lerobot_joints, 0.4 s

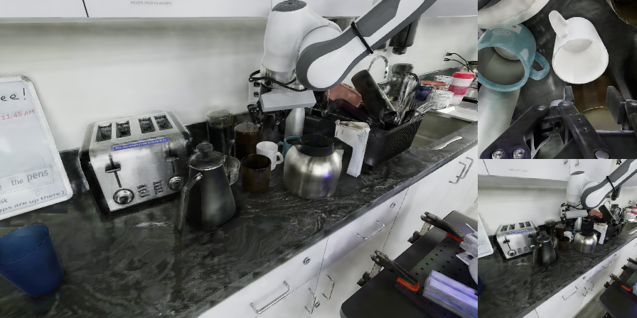R joints -14 13 37 -120 -36 141 65, 603 198 298, 31 -12 -94, 34 94 -1, 39. Camera 54 634 583, 75 -44 -50, -52 -85 -3
{"j1.pos": -13.9, "j2.pos": 13.0, "j3.pos": 36.6, "j4.pos": -119.8, "j5.pos": -35.6, "j6.pos": 140.7, "j7.pos": 65.0, "grip.pos": 45}

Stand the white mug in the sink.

{"j1.pos": -10.0, "j2.pos": 18.1, "j3.pos": 34.9, "j4.pos": -115.8, "j5.pos": -40.7, "j6.pos": 139.0, "j7.pos": 70.2, "grip.pos": 45}
